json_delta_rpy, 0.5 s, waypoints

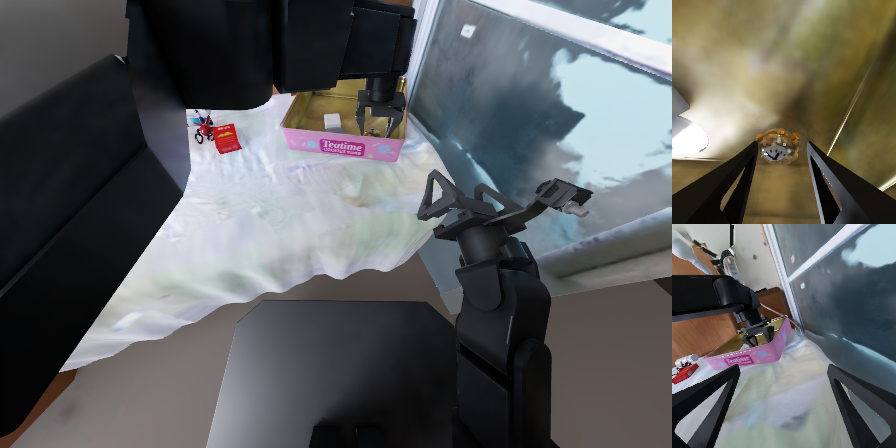R 432 -175 92, 100 2 3, 3 -95 -32, 99. L 655 -69 24, -10 1 -99, -9 -100 0, 56. Base. Camera 216 24 326, 51 1 -86, 1 -100 0

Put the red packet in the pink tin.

{"right": {"position": {"x": 0.0, "y": 0.0, "z": -0.1}}, "left": {"position": {"x": 1.9, "y": 31.1, "z": 46.0}, "rotation": {"roll": 1.1, "pitch": -1.4, "yaw": 0.9}, "grip": 0.58}, "base": {"forward": 0.0, "left": 0.0, "turn_left": -0.2}}
